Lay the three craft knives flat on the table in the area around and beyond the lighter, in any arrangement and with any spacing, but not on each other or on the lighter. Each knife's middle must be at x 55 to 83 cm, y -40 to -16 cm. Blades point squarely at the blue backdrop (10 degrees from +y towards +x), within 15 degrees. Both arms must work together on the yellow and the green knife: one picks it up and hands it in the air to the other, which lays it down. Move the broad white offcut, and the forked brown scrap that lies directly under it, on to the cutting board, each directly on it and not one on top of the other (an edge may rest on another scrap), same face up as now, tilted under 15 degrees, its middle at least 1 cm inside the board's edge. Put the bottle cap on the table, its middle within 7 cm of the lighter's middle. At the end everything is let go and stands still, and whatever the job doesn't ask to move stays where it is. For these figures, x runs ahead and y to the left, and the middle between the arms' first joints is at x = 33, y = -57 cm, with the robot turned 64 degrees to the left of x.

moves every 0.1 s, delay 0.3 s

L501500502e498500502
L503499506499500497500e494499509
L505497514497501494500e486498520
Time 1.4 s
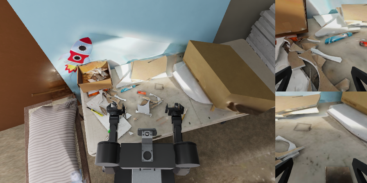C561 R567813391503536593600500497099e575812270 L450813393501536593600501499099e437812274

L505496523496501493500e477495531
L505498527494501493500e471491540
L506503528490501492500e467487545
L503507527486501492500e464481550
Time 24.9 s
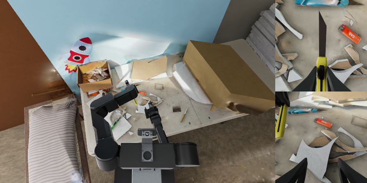C561 R513809383475555580595500530045e562814283 L483807409499598518591494541016e428748362

R489501500 L508502505499500503490
R490501500499498500500e505498512 L509501504
R489500500e506498513 L510499505499501502490
R489498501500497499500 L510500504
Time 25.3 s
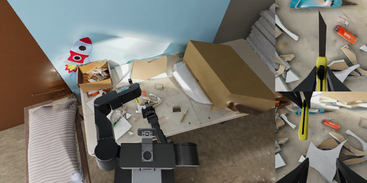C561 R508808383472556578594499534045e561813287 L488806410496598518593497538016e434745365

R495503500499498498500 L509500505500501502490
R497504500 L506500503
R499503501 L504501502
R500502501e506499508 L502501502
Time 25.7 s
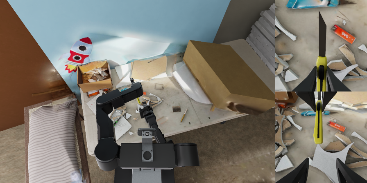C561 R503807383470556577593501536045e561813290 L490805411494598517593499536016e438743366

R500502501e507499507 L503501502
R501502501 L503501502
R502503501 L503501502
R502502502 L502500501
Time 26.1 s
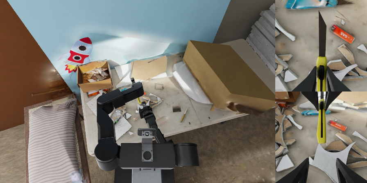C561 R502807382470556577593501536045e562813290 L491805412494598517593500536016e439743367

R502501501
hold
hold
hold
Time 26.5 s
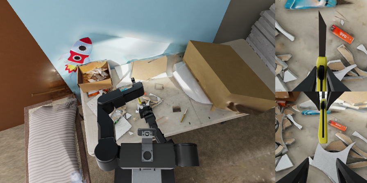C561 R503808383470557577593500536045e563813292 L491805412493598517593500536016e439743367

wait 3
R494502514
R489503528500501500500
R490503524
R489501518
R487500517e494495521
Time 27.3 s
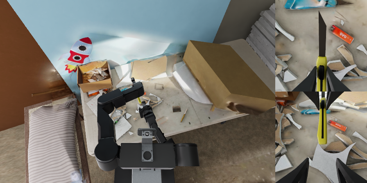C561 R503809387471558577593498536045e563812295 L491805412493598517593500536016e439743367

R488498520e496493526
R489495518
R492500508
R494503501
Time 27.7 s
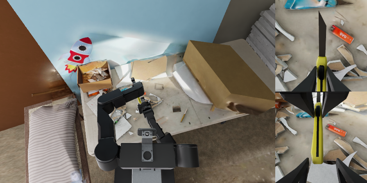C561 R500808395472558577594499535045e562810302 L491805412493598517593500536016e439743367

R495500499500501501463
R495499499500501501463
R495499499500500501477e498500501
R500500501500501501490 L498502499
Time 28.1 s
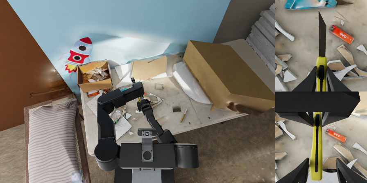C561 R499809397472558577593498535032e561809307 L492805412494598517594499535016e440743367

R500499501500501501490 L498502499
R499499501500501501490 L499502499
L499501499499500500524
L499501499499500500524
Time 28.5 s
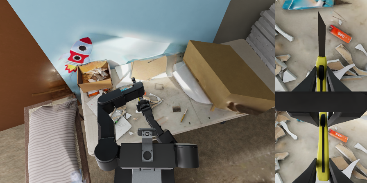C561 R498809397472558577593498536019e561809307 L492805412494598518594499535016e440742367

L499501500500500500519
R498499499
R498499499
R498499499
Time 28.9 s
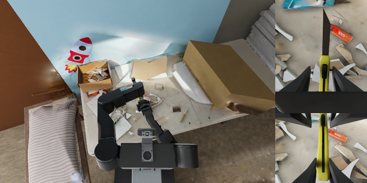C561 R499809397473558577594499534019e561809307 L492805412494598517594500535038e440742367

R498499499
R502504491 L497488494499503500500
R506510483 L495476487499507501500
R518515476499500499490 L490479486500512501495
R528517474e530504476 L491490485500516500495
R536513480499501498490e535501480 L490503482498514500500
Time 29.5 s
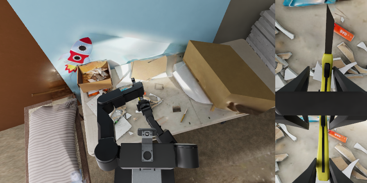C561 R498809396471557577594500535019e563810305 L490803410494599514594501533039e437740367

R537509483498501497490 L488507476497514501500
R535506483 L486507473497515500500
R537505485498501499490 L484507472497514500500
R541508484498502498490 L481507471497512500493
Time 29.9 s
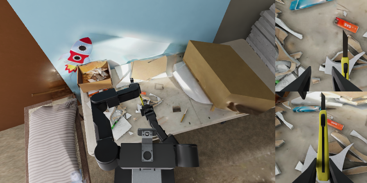C561 R508815388473559576594500534019e571811297 L485801405496599514599502516034e428735365

R538507485498502498490 L482508468498512500493
R538507483498501498490 L481509466498512500500
R526504489 L489508475498508500500
R528504489499501498490 L490508476498509501500
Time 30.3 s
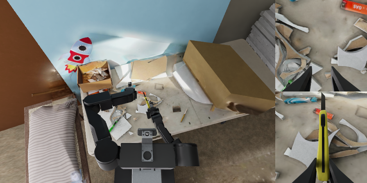C561 R520818382474562574595501532019e580810290 L477803396498599511600502500027e418734361

R530504487498501499490 L489508475498514500500
R539506484498502498490 L482509471497514500500
R540507484498502497490 L476509471498512501500
R537506484 L480509468498514501500
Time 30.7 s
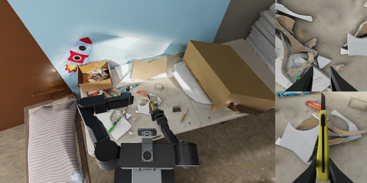C561 R530820378475564573595502531019e588808284 L472807387499600509599502485027e409734357

R537505484498501498490 L481509465497515500500
R539507483497501497490 L479509466497513500500
R536505485498501498490 L478509466497512500500
R537505484498501497490 L479510465497512500500
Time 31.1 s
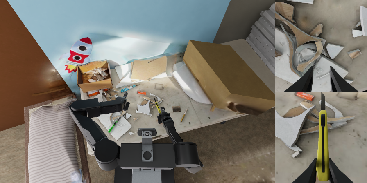C561 R543823373478567571596501529019e598804276 L463810376500600506595502468027e400732350

R526503489 L487507475498508500500
R523505490499500498490 L488508474497508500500
R522506490499500499490 L488507474498510500500
R528511487497501497490 L483508471497508500500
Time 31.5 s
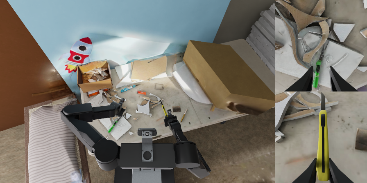C561 R555826368481570569596500527019e606799270 L453814366499600503590502457027e391730343

R525510489497501498490 L486507475498506500500
R517507493 L494505482498505500500
R512512494 L500507488498504500500
R509514496 L502510494
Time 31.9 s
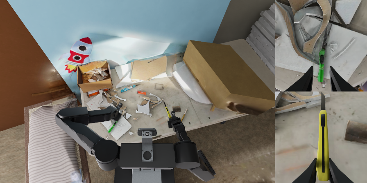C561 R561828365480570569596502527019e610795266 L447816359499600502585502447027e387729338

R508516495498500498490 L502512495
R507515495498500498490 L502511496
R506513495 L502510499
R505513494 L503509499
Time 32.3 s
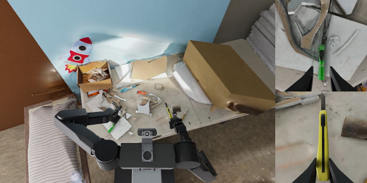C561 R564831365481570569597501526019e611794264 L447819356500600500584501445027e386730336

R504513494 L503510499
R503513494 L502509499
R503510495 L502507499
R502507495 L503504499
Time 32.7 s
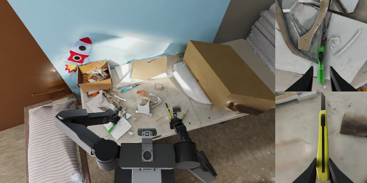C561 R565834365481570569597501526019e611794264 L447821356499600500584501445027e386732337

R502505495 L503503499
R502504495 L503502499
R502504495 L503502499
R501504495 L503502498
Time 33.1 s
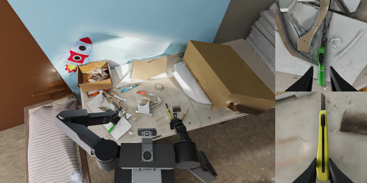C561 R565835365481570569597501526019e611794264 L447822356499600500584501445027e386733337

R501503496 L502502498
R502502498
R502501499
R502501500
R502500500
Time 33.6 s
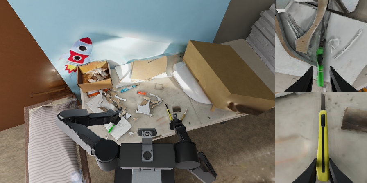C561 R565836364481571568597501526019e611794263 L447823356499600500583501444027e387733337

hold
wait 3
R500500500500500500525 L499510501500499499500
R500500500500500500525 L498519501500498499500
R500488502503500501519 L495522501500497501500
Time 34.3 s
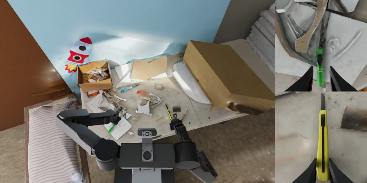C561 R565836363481571568597500526019e612794263 L447823356499600500583501444027e387734337

R499476504506500502500 L496518503
R498478504506499502500 L498510503
R497476503506499502500 L497506502
R499478501505500502500 L498504502
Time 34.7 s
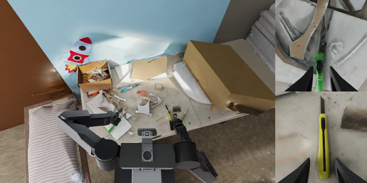C561 R565834363481570569596500526042e612793263 L447830356500600501584500446027e388737338

R498475501505500502500 L499504501
R498479501505500502500 L500503501
R498482502504500502500 L499502501
R499486500503500502500 L499502502
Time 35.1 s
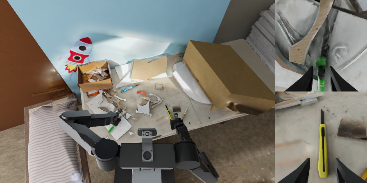C561 R565827364480565573596499527042e613792262 L446832356500600500584501446027e388738338

R499485501503500502500 L499502501
R498487500503500502500 L499502501
R498490501 L499503501
R498493500 L499504501
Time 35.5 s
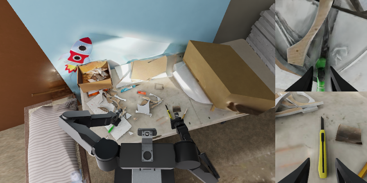C561 R565823364479562575596499527042e614792261 L447833356500600500584501446027e389739338

R499494500 L499505501
R499494500 L499504501
R499494501 L499504501
R498494501 L499504501
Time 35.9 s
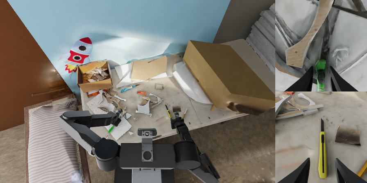C561 R565822364479561576596499527042e614791261 L447833356500600501584501446027e389739338

R499496501 L499504501
R499498501 L499504501
L499504501
L499504501
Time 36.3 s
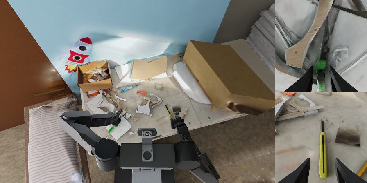C561 R565821364479561577596500527042e614791260 L447833356500600500584501446027e389739338

L499504501
L499504501
L499504501
L499504501
L499504501
L499504501
L499504501
L499502501
L499501501
L499501501500499500479
L499501501500499500479
L499501500500500500489
L499501500500500500493
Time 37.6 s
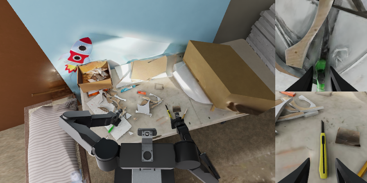C561 R565821364479561577596500527042e614791260 L447833356500600501584501446016e389739338

L499501501500499500493
L499501501500499500493
L499498500
L499494499
L500489498
L500485499
L500487500
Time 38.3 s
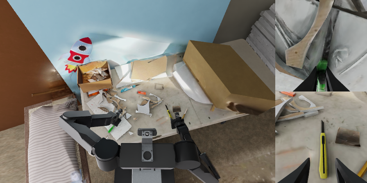C561 R565821364479561577596500527042e614791260 L447833356500600500584501446013e389739338

L499490503
L499493503
L500493503
L499493503
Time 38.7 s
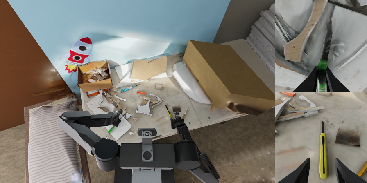C561 R565821364479561577596500527042e614791260 L447832355499600499584500446013e388738338

L499493503
L499495503
L500497502
hold
hold
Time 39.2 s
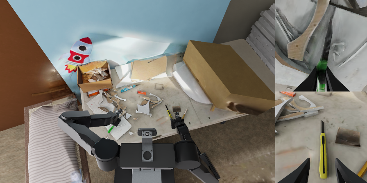C561 R565821364479561577596500527042e614791260 L446830355500600500584500446013e388738337

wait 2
L500485501
L500470502
L502471504
L512483512501495499490
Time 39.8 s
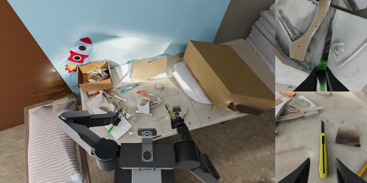C561 R565821364479561577596500527042e614791260 L446829355499600499584501446013e387736337

L520491519501490499490
L527491528503491499490
L528492528502490499490
L523494531503487500490
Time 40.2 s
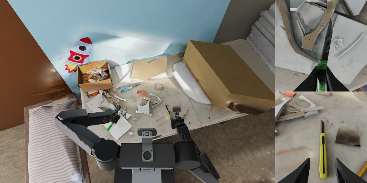C561 R565821364479561577596500527042e614791260 L448819360499600502589501454013e388733338

L522494531503488500490
R492498502 L524495529502488499490
R484496504 L523495530502487500490
R479494506 L523496529502488500490
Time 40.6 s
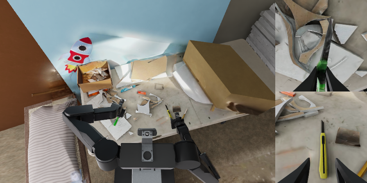C561 R565821364479561577596500527042e613792261 L458815370500600505595502468013e395736346

R468492509501498502500 L523498527501489499490
R463492510501497501500 L521497527502488499490
R459489512502497501500 L521497528502488500490
R470492508 L516500518500492500490
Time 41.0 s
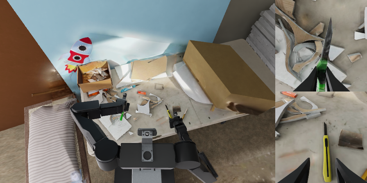C561 R559820366479562576596499527042e610795264 L467811381499600509599502485013e404738352

R470493508 L516500519501492500490
R468493509501499500500 L517499522501489500490
R457491512502497502500 L523498527501488500490
R470495508 L519500518501492499490
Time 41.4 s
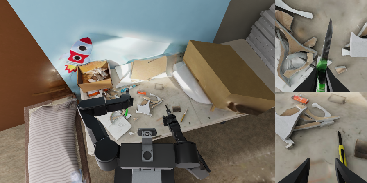C561 R549817369478561576596498529042e602801271 L473809389498599512600502498013e413740358

R474498508 L515499519501491500490
R471499509499499499500 L514499523501488500490
R458495512 L523499527501488500490
R470497509 L520499518501492499490
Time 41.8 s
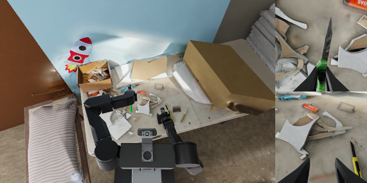C561 R537814373476559577595498531042e593806278 L479807397497599514599502512013e422741362

R472499508500498501500 L515499520501491500490
R470500509 L514498524501488500490
R463496512500498500500 L520498527502488500490
R469497509 L519497519501492500490
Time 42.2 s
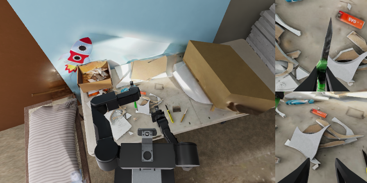C561 R525811376473559577594499533042e584809284 L486806405495599515597501524013e432742365

R477500507 L507500510500495500490
R480502506 L499501505500497501490
R477500506500498500500 L498503502
R481499506 L499503502
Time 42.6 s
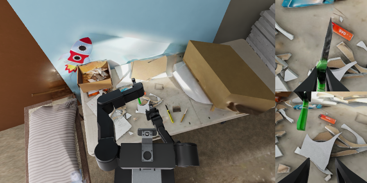C561 R515809379472558577594499534042e577811290 L493805411495598517594499534013e439743367

R487501505e486501505 L499502501
R487501504 L499502501
R488501503 L499502501
R491502504
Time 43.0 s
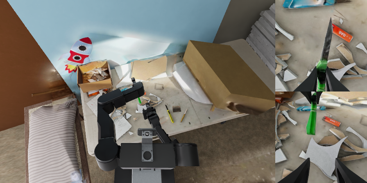C561 R509808381471558577593499536042e572811292 L492805412494598516594500535013e440743367

R490501504
R488500504
R490500503 L502501499
R494501502e500499507
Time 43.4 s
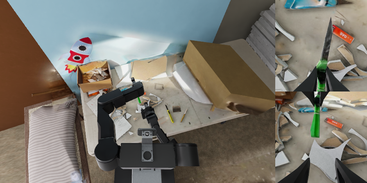C561 R506808382471558576593500536042e569812293 L491805412494598516593500536013e440743367

R496502501e502499506
R497503501
R499504501
R499504501
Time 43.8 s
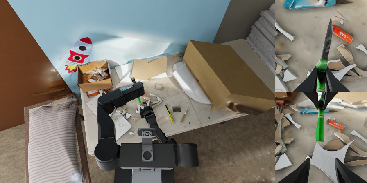C561 R503807382470557577593500536042e567812295 L492805412494598516593500536013e440743367

R499503501
hold
hold
hold
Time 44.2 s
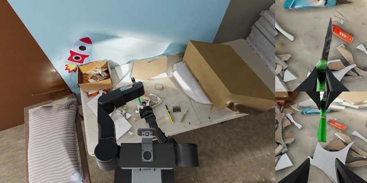C561 R503808382470558576593500536042e567811296 L492805412494598516593500536013e440743367

hold
R495502514500502500500
R489504528500505501500
R490503524499504501500
R488501519499502502500
R493501520500503501500
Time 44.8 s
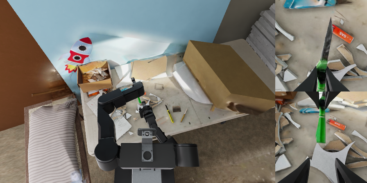C561 R503809387473558577594499533042e566811298 L492805412494598516593500536013e440743367

R493500522e495493524
R491496519e498492525
R494498510
R499503502
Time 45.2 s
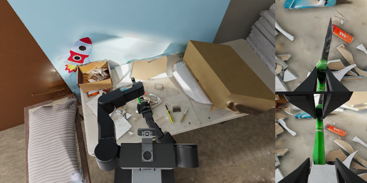C561 R500809395476559577596501529042e561810305 L492805412494598516593500536013e440743367

R499503498499499500467
R499502498499499500467
R499502498499500501480
R500502499499500501491
